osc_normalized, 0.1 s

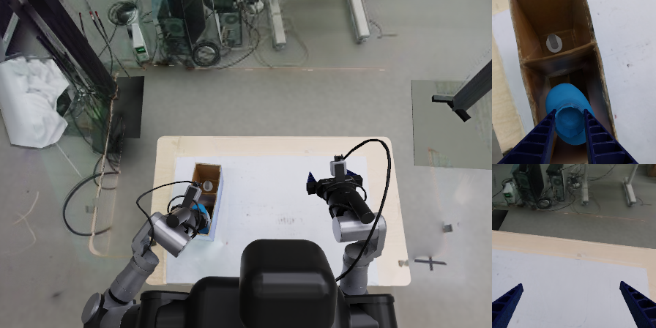R 434 -212 299, 79 14 -59, 16 -99 -1, 103. L 323 214 190, 45 -17 -88, -34 -94 1, 32. Camera 57 31 1389, 35 1 -94, 1 -100 -1

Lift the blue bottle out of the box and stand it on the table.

[0.000, 0.000, 0.000, 0.000, 0.000, 0.000, -1.00, -0.005, 0.000, 0.130, -0.001, 0.005, 0.001, 1.00]
